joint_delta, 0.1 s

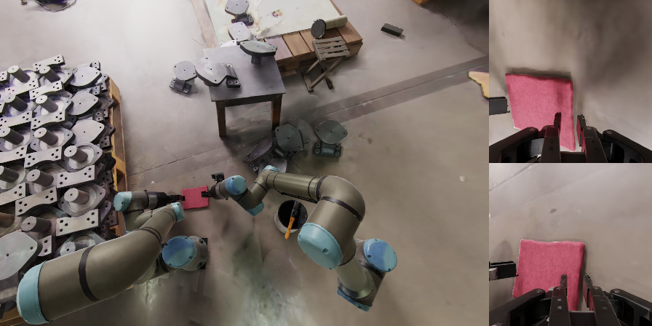R joints 143 -52 102 -169 -77 -135, 273 322 27, 10 52 -85, 24 -84 -49, 23. L joints 110 -95 157 -160 -122 12, 253 463 25, 26 -46 -85, -4 87 -49, 23. Camera -25 115 1107, 41 2 -91, 2 -100 -2

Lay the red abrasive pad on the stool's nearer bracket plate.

R501503498499498501501 L496505504490501496499
